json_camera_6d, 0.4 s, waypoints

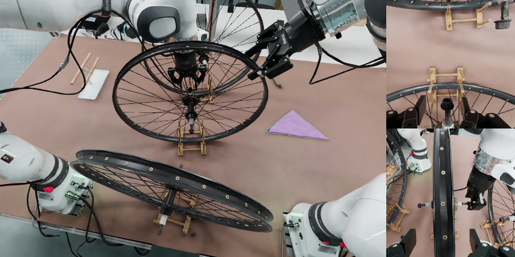R 156 -176 501, -66 31 69, 2 -90 43, 78. L -16 -162 723, 7 59 80, 100 -6 -5, 54. Camera 839, 0 -49 -87
{"right": {"position": [0.156, -0.176, 0.501], "rotation": [-0.753, -0.294, -0.588, 0.018, -0.903, 0.428], "gripper": 0.078}, "left": {"position": [-0.016, -0.162, 0.723], "rotation": [-0.015, -0.802, 0.597, 0.997, -0.057, -0.050], "gripper": 0.054}}

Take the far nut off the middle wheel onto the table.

{"right": {"position": [0.159, -0.177, 0.499], "rotation": [-0.759, -0.292, -0.582, 0.022, -0.904, 0.426], "gripper": 0.078}, "left": {"position": [-0.015, -0.165, 0.724], "rotation": [-0.023, -0.799, 0.601, 0.997, -0.066, -0.051], "gripper": 0.054}}
